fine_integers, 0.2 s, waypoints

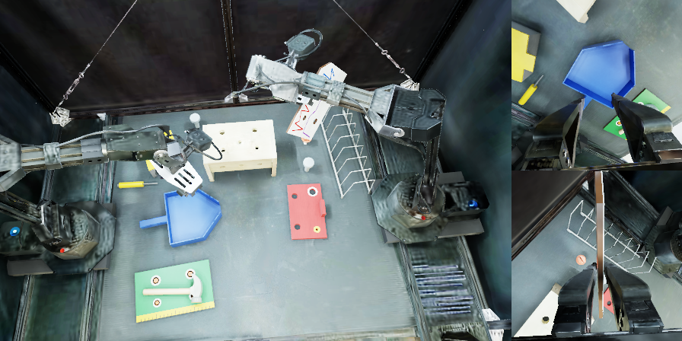R 243 -187 258, 21 -61 -76, -75 -61 28, 7. L 70 157 154, 0 -2 -100, -71 -70 1, 36. Camera -287 -20 983, 42 -2 -91, -9 -100 -2
24307,-18662,25788,23488,-9808,6272,681,6999,15707,15354,28774,-12073,184,3573

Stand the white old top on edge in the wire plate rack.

25174,-20242,26288,23771,-11368,5479,0,3014,16052,14354,27877,-14171,161,3506
